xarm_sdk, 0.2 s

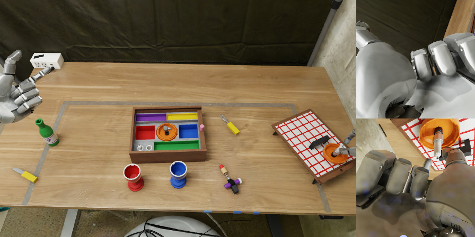R 464 -570 135, 22 14 -96, -71 70 -6, 25, tips -63 -147 227, -59 -181 227, -31 -147 129, -10 -149 125, 9 -156 118. L 525 339 442, 53 -75 40, 45 -15 -88, 95, tips -64 112 217, -67 226 217, -20 150 122, 1 151 118, 20 157 110. Camera 26 -13 889, 59 0 -80, -1 -100 0
right.set_servo_cartesian([463.7, -570.0, 135.2, -176.3, 14.9, -133.7])
right.set_gripper_position(227)
right.move_thumb(-62.6, -147.0, 226.6)
right.move_index(-59.0, -181.0, 227.2)
right.move_middle(-30.8, -146.7, 129.5)
right.move_ring(-10.0, -148.7, 125.4)
right.move_little(9.2, -155.7, 117.5)
left.set_servo_cartesian([524.8, 338.9, 441.5, -65.8, 14.9, -138.2])
left.set_gripper_position(849)
left.move_thumb(-64.2, 111.5, 217.3)
left.move_index(-67.3, 225.7, 216.6)
left.move_middle(-19.9, 149.5, 121.8)
left.move_ring(0.9, 151.3, 118.1)
left.move_little(20.3, 156.8, 109.6)

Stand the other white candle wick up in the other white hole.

right.set_servo_cartesian([466.4, -568.2, 129.3, -176.2, 15.0, -133.5])
right.set_gripper_position(253)
right.move_thumb(-62.5, -147.1, 226.6)
right.move_index(-59.0, -180.8, 227.1)
left.set_servo_cartesian([524.7, 338.8, 441.6, -65.8, 15.0, -138.2])
left.set_gripper_position(850)
